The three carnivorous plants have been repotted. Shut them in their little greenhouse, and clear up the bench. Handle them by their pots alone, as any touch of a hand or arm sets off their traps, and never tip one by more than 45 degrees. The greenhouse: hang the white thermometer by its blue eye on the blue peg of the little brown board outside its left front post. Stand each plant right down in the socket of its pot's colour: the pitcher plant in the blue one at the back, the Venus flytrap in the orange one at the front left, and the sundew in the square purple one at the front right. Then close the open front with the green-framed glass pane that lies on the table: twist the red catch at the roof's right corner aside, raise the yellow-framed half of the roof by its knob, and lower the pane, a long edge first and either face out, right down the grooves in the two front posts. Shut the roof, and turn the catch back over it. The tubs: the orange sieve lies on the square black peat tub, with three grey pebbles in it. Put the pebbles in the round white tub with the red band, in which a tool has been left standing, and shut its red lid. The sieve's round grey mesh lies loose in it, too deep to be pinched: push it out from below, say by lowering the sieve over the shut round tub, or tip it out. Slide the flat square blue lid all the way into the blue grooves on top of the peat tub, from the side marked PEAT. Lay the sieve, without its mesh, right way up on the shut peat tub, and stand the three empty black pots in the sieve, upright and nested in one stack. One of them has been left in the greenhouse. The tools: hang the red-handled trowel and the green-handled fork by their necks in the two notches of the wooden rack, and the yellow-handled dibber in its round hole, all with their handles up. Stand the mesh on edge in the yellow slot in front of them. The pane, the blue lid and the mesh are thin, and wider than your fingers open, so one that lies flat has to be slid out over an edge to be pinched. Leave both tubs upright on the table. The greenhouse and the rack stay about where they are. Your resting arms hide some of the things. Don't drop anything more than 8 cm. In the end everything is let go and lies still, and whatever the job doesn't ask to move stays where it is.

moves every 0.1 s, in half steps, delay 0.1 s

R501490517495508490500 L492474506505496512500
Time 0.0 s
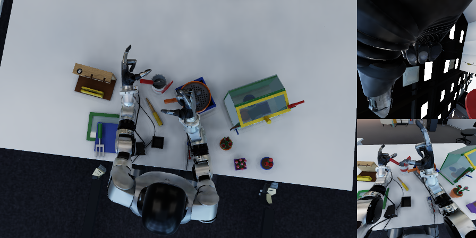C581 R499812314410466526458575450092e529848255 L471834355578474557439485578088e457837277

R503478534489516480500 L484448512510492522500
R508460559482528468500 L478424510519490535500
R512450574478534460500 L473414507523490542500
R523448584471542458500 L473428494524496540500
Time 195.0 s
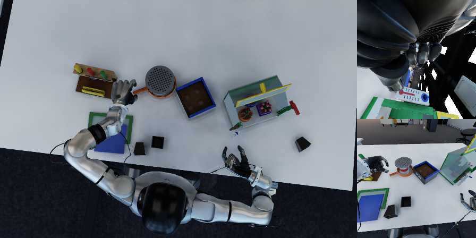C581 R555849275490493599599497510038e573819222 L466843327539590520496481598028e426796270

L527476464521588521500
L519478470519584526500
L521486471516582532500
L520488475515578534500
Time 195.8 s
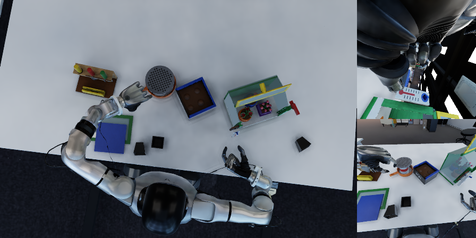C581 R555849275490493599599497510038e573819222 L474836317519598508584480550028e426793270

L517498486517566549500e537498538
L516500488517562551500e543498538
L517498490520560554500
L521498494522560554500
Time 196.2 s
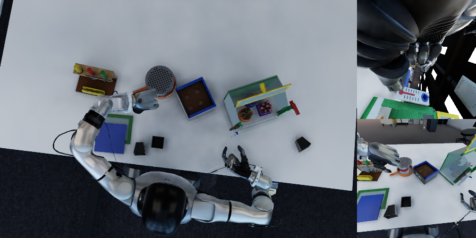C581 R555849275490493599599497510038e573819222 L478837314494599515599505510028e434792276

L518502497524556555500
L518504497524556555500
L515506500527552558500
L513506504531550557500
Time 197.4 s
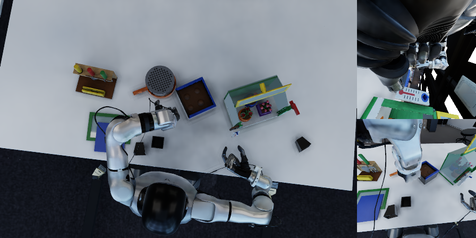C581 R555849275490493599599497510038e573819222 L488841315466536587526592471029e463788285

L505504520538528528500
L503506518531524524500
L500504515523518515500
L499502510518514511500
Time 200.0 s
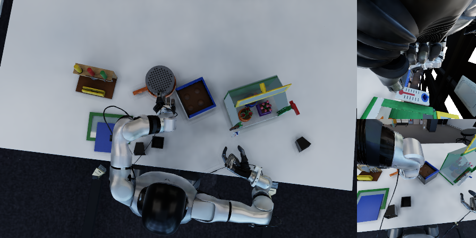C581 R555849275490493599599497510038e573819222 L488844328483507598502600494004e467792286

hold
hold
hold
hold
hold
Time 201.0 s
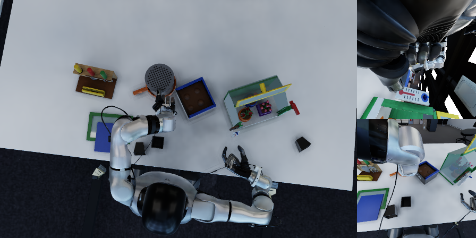C581 R555849275490493599599497510038e573819222 L488839328483506598503600495004e466789285

L483474493494456469499
L475468493495444459499
L470466487492436450499
L469466485493434446499
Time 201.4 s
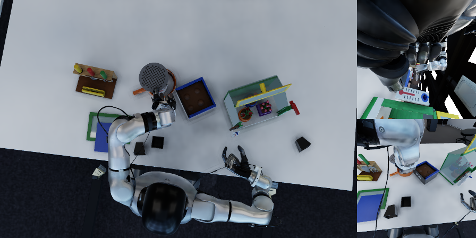C581 R555849275490493599599497510038e573819222 L484833327460512591521598496004e463787284

L470468483491436443499
L468470480490438441499
L468472480488440440499
L466474480489442438499
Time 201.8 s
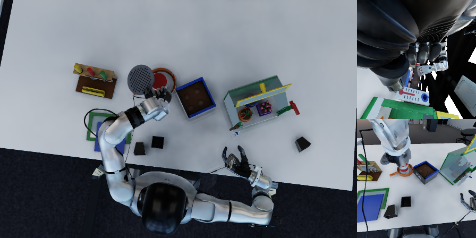C581 R555849275490493599599497510038e573819222 L476827325435532569550586507004e455784282

L464476481489442438499
L458476481489442436499
L459478482489446436499
L457482483487446438499
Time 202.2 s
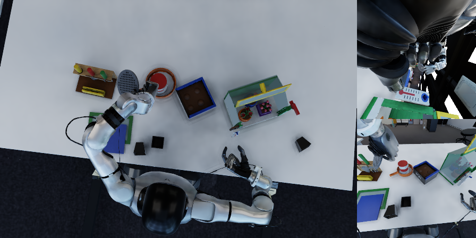C581 R555849275490493599599497510038e573819222 L467823323431559542571565527004e443783278

L454486487487448438499
L446488491487444438499
L440492499489444438499
L436496504488442440499
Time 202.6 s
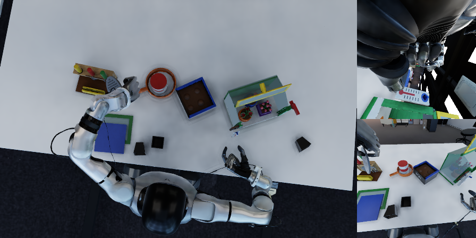C581 R555849275490493599599497510038e573819222 L456820321446583515576540550004e433784271

L430502513490440441499
L426504518492438441499
L424512524495438444499
L423516530501438448499
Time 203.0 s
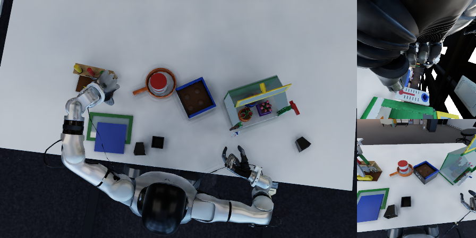C581 R555849275490493599599497510038e573819222 L442821322474596494562522575004e427788268

L432520532507442456499
L441520533511446462499
L458518529513456468499
L466516525514462473499
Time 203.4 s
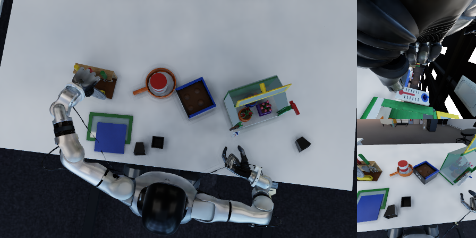C581 R555849275490493599599497510038e573819222 L430826327500600491537509593004e425792267

L477512520512474481499
L485510516509480484499
L495504511505490489499
L498498508504494493499
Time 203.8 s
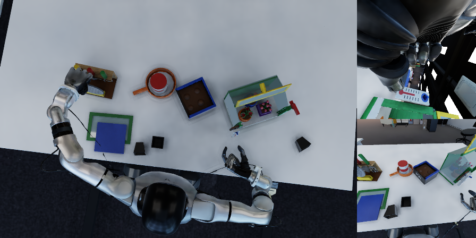C581 R555849275490493599599497510038e573819222 L425829330510599497523501597004e424794267

L501496504504498495499
hold
hold
hold
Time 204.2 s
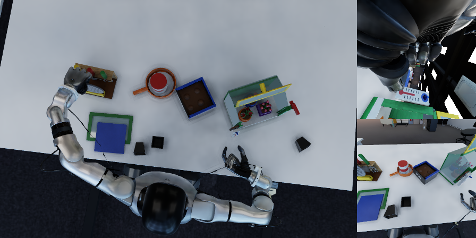C581 R555849275490493599599497510038e573819222 L425829330511599498522500598004e424794267

hold
hold
hold
hold
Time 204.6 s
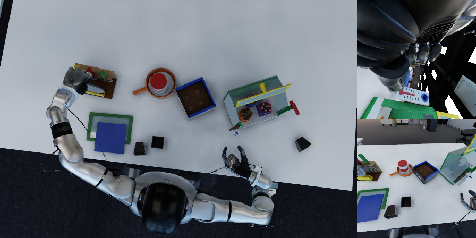C581 R555849275490493599599497510038e573819222 L425829331512599498521499598004e424794267

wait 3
L499504498504498501499
L497506497506498500499
L500510494508500500499
L502512494508502500499
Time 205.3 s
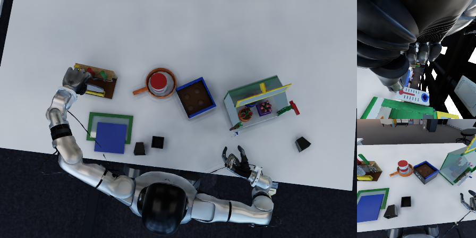C581 R555849275490493599599497510038e573819222 L425829330514599503520495598004e423794265

L498512493508500502499
L500514494508502502499
L498512493508500500499
L498512491508500500499
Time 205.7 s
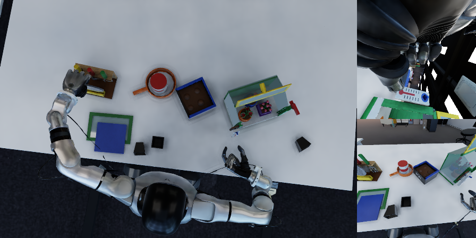C581 R555849275490493599599497510038e573819222 L425830330514599509520489597004e421794263

L500514494506502500499
L499516496504502501499
L501514496
L504512495497502503499
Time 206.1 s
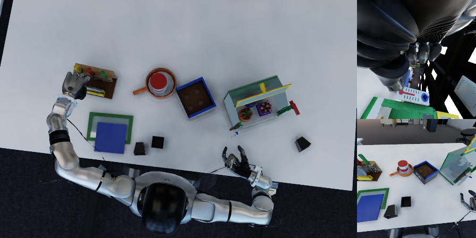C581 R555849275490493599599497510038e573819222 L424831329515598513519484597004e421794261

L502510494493500502499
L497512495493500504499
L499512498491500504499
L499514498491500504499
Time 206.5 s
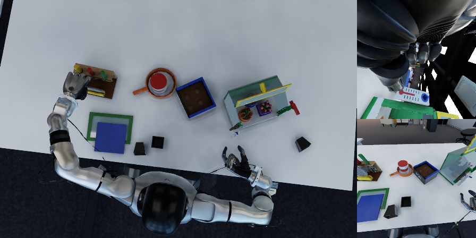C581 R555849275490493599599497510038e573819222 L425832329515598512520485597004e421794261

L500514500489500503499
L500516500489500503499
L499518502488500505499
L499520502488500505499
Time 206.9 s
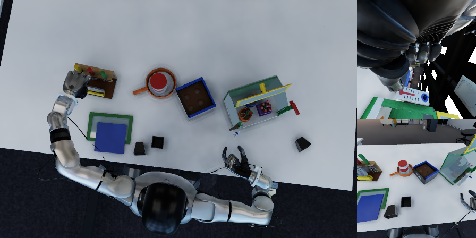C581 R555849275490493599599497510038e573819222 L425832330514598510520488597004e421794262

L499520502488500505499
L499520502488500505499
L500522500486500504499
L498524501486500504499
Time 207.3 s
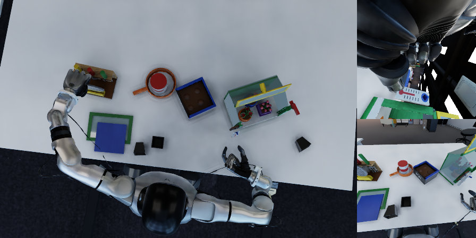C581 R555849275490493599599497510038e573819222 L425832331514599507520490598004e422794264

L496522499488500505499
L497522495490498505499
L500524492491500504499
L502524492491500504499
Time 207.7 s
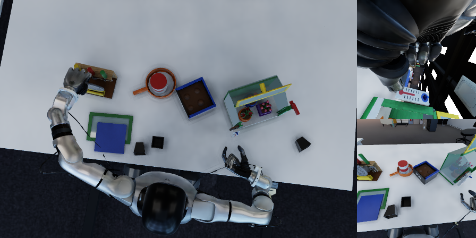C581 R555849275490493599599497510038e573819222 L425832332514599505519492598004e423795266

L502524494491502504499
L502524492491502504499
L500524492491502504499
L500524492491502504499
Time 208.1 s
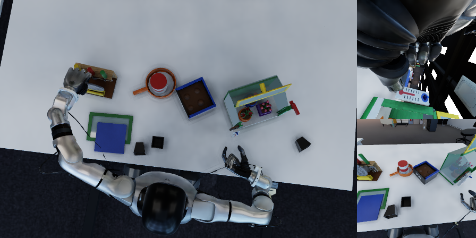C581 R555849275490493599599497510038e573819222 L425832332514599505519492598004e423795266

L500524492491502504499
L502514494493500504499
L501506498495500503499
L502500499498500501499
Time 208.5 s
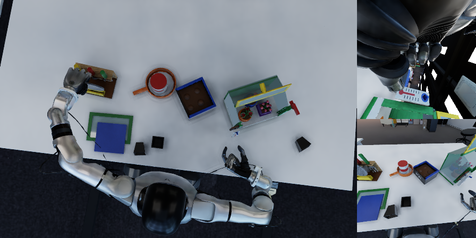C581 R555849275490493599599497510038e573819222 L425832332513599505519492598004e423795266

L500492500500502500499
L500494500
L501494502
L502496501
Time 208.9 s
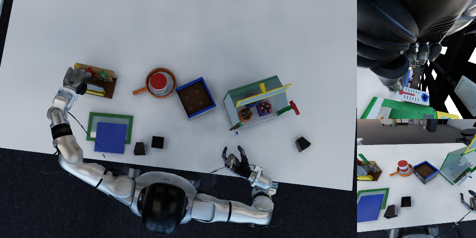C581 R555849275490493599599497510038e573819222 L424831332513599505519493598004e423795266

hold
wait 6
L501504496498500501499
L500508492495502503499
L502510492495502503499
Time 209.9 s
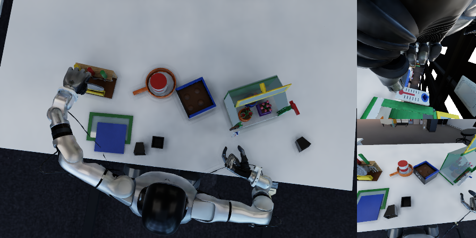C581 R555849275490493599599497510038e573819222 L425831332513599505520493598004e423795266

L499512498
L500512500
L497512503
L498512501
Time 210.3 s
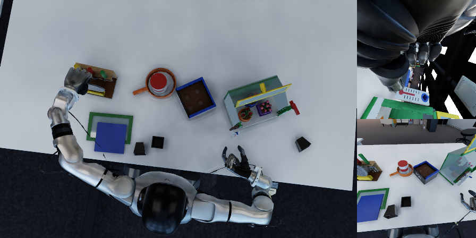C581 R555849275490493599599497510038e573819222 L425832331513599503520494598004e423795266

L498514501
L499518498
L497524495
L498524493
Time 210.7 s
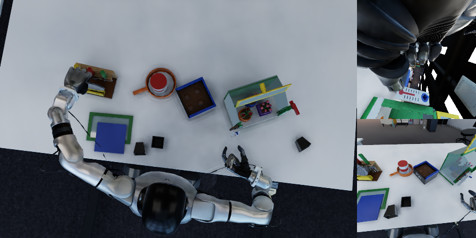C581 R555849275490493599599497510038e573819222 L425832332513599505520492598004e423795267

L500524494493500502499
L500524494493502502499
L500522494493502502499
L500522494491500504499
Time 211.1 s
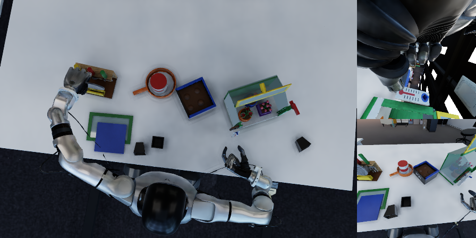C581 R555849275490493599599497510038e573819222 L425832332514599506520491597004e423795266

L500524494491500504499
L500524494491500504499
L500522494493500502499
L500522494493500502499
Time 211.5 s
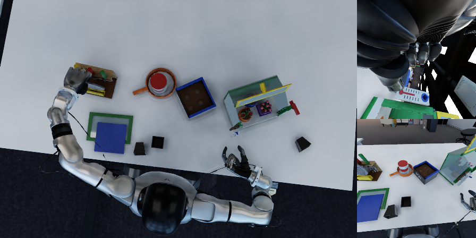C581 R555849275490493599599497510038e573819222 L425832332514599506520491598004e423795266

L501514496493500502499
L501504498496500501499
L500498500498500501499
L500492500500500500499
L500494500
L500496500
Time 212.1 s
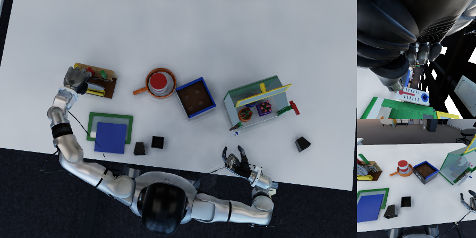C581 R555849275490493599599497510038e573819222 L425831332513599505520492598004e423795267

hold
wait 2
L501502496502502499499
L500502492507502498499
L501504490509502498499
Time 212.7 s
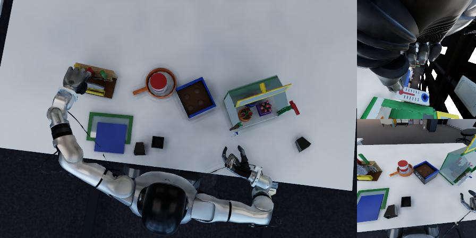C581 R555849275490493599599497510038e573819222 L425830332514599507520490598004e423795266

L501508488506502500499
L499510489506500502499
L499510489506502502499
L499514489
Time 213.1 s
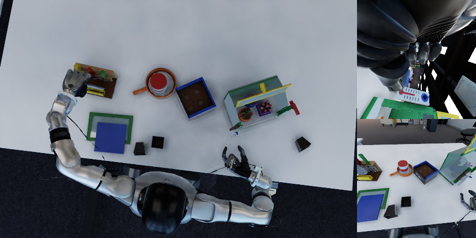C581 R555849275490493599599497510038e573819222 L425830330516598513520484597004e421794263

L498516493
L498516493496500501499
L497514495
L499514496493500502499
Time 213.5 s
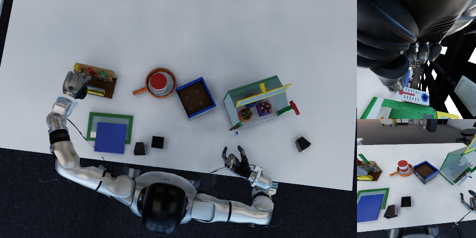C581 R555849275490493599599497510038e573819222 L425831329516598514521483596004e421794261

L500514494493500502499
L499512498493500502499
L498512499491500502499
L499514502491500504499
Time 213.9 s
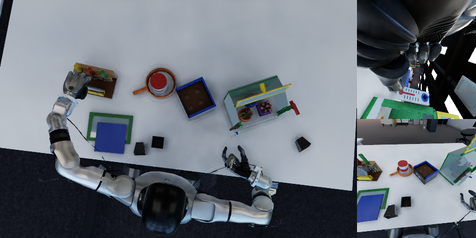C581 R555849275490493599599497510038e573819222 L425832329515598512521485597004e421794262

L499514502491500504499
L501516504489500503499
L499518504489498503499
L499518504489498503499
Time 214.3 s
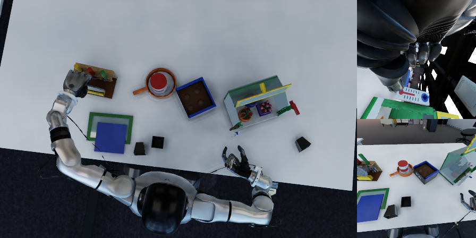C581 R555849275490493599599497510038e573819222 L425832330515599509521488597004e422795264

L501520502489500503499
L499520502488500505499
L499522502490500505499
L498522499491500504499
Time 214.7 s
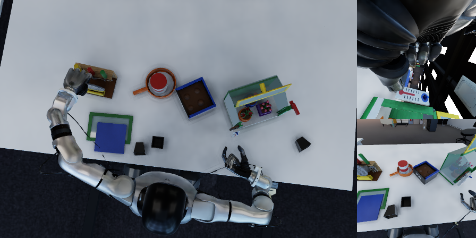C581 R555849275490493599599497510038e573819222 L425832331514599506521491597004e423795266

L499522498493498502499
L497522497493498502499
L499522496493500502499
L499522496493500504499
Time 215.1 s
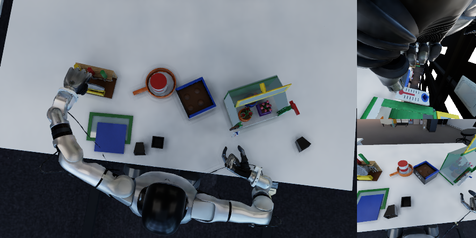C581 R555849275490493599599497510038e573819222 L425832332514599506521491597004e423795266

L499522496493500504499
L501524496491500504499
L501522496493500502499
L499522496493500504499
L501524496493500504499
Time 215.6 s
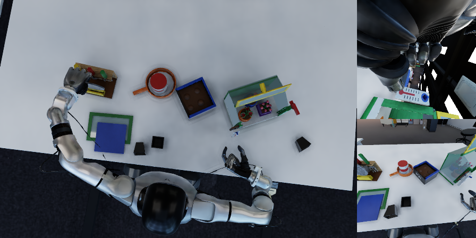C581 R555849275490493599599497510038e573819222 L425832332514599506521491597004e423795267

L499522496493500504499
L502522494493500502499
L502522494493502502499
L501512496495502503499
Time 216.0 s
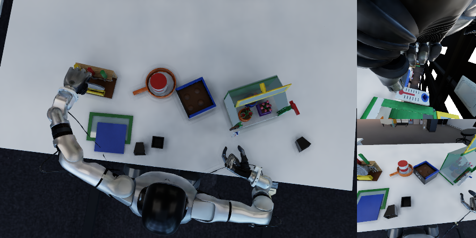C581 R555849275490493599599497510038e573819222 L425832332514599506520491597004e423795267

L501504498496502501499
L501498498498500501499
L500492500
L502494501
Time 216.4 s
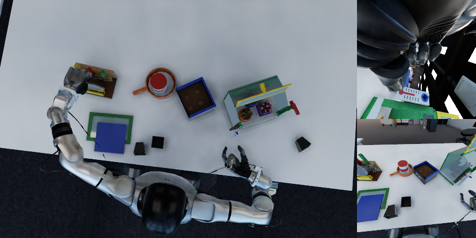C581 R555849275490493599599497510038e573819222 L425831332514599505521492597004e423795267

hold
hold
hold
L499504496498500501499
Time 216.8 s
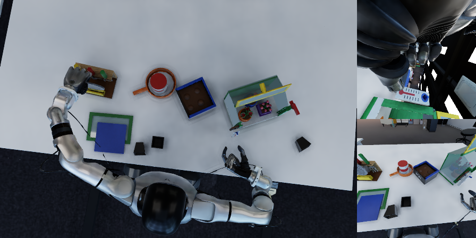C581 R555849275490493599599497510038e573819222 L425831332513599505521492598004e423795267

L497508489495500503499
L498510491
L499512496
L500510500
L499510502
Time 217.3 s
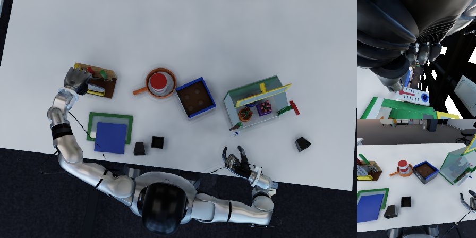C581 R555849275490493599599497510038e573819222 L425831331513599504521494598004e423795266

L497510503
L495510503
L496510501
L496514499
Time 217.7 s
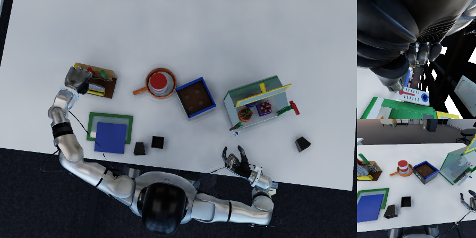C581 R555849275490493599599497510038e573819222 L426832332513599504521493597004e424795267

L497520497
L495524494
L498524493
L498524493493502502499
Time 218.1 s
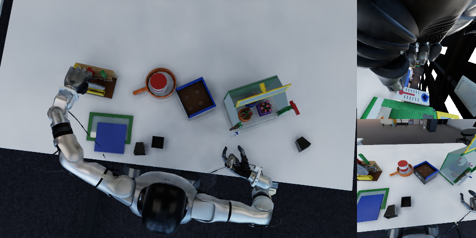C581 R555849275490493599599497510038e573819222 L425832333514599506521491597004e424795267

L498524493493502504499
L498522493493500504499
L498522491491500504499
L500522492491500502499
